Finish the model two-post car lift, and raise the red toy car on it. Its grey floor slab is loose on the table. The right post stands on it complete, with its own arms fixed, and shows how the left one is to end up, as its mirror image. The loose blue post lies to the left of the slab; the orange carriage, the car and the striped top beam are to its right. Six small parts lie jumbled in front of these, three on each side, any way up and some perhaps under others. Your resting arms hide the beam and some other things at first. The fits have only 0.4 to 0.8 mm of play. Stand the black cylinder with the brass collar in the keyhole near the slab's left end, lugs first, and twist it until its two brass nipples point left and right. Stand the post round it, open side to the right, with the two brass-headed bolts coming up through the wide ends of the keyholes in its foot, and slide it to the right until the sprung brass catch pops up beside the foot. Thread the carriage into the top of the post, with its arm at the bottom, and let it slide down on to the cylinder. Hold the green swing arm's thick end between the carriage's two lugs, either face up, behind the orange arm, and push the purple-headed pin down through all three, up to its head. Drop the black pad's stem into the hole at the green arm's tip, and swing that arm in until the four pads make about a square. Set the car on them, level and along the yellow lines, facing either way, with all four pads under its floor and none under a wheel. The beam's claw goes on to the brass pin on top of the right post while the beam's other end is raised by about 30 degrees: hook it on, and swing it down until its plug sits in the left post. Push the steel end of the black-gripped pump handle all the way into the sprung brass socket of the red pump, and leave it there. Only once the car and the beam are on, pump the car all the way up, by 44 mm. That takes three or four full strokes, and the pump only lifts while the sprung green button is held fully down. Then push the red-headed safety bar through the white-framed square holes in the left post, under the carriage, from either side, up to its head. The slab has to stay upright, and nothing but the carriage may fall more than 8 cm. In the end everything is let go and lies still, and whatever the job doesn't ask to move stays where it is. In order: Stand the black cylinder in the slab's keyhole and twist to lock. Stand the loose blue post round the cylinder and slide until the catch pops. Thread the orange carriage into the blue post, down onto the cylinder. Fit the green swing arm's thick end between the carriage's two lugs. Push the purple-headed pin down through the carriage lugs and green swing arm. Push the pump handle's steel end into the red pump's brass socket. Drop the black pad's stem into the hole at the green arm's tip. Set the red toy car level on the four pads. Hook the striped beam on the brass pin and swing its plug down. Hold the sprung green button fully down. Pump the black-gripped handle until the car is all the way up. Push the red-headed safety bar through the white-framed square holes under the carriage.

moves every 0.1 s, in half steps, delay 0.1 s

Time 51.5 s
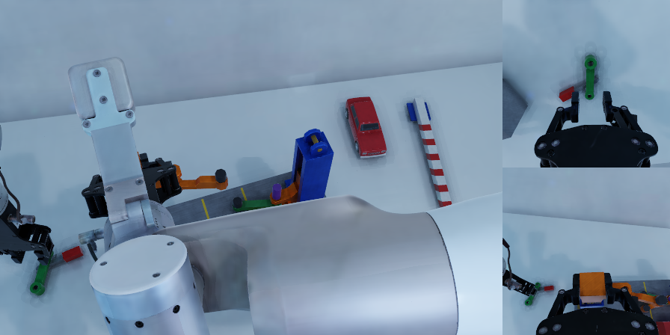C556 R465622332474556579595499532028e563573284 L425670326504600501400504508028e425574254

R498510498
R498506498
R498504498
R498504498
R498504498
R500504498
R500504500
R500504500
R500504498
R500504498
R500504500
R500504500
R500504498
R500514500
R500524500
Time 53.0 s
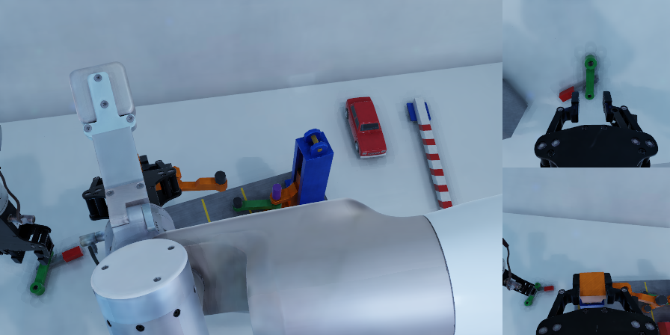C556 R465622332474555579595500532028e563574284 L425670326504600501400504508028e425574254

R500532500498498500490
R502526500
R502514502
R502512502498500502490
R500510502
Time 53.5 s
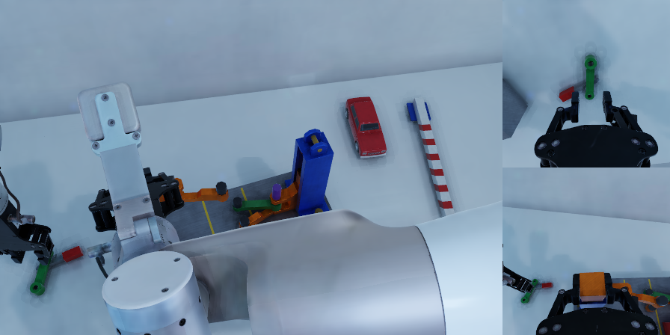C556 R465629331473557578594500533028e563576284 L425670326504600501400504508028e425574254

R502512502
R500510500
R500504500
hold
hold
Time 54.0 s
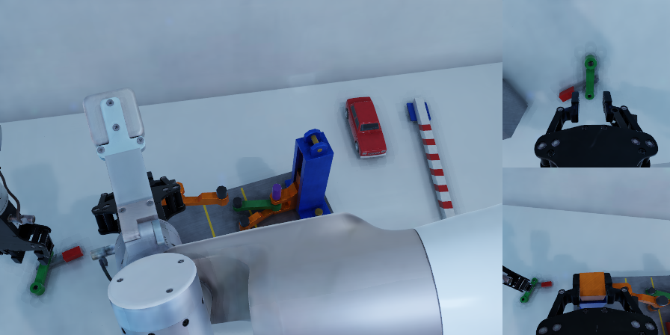C556 R465630332473557578595500533028e563577284 L425670326504600501400504508028e425574254

hold
R500500500500498500514
R500500500500498500512
R502500500500500500511
hold
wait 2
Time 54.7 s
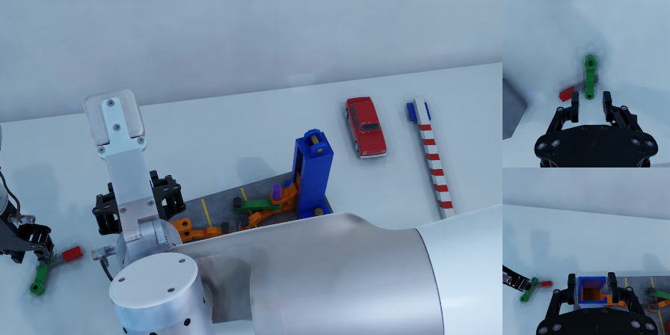C556 R465631332473557577594500533039e563577285 L425670326504600501400504508028e425574254

hold
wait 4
R505482487 L502522500500502500500
R510464472 L502544500500504500500
R511446459 L501552496
R514440456 L501548496
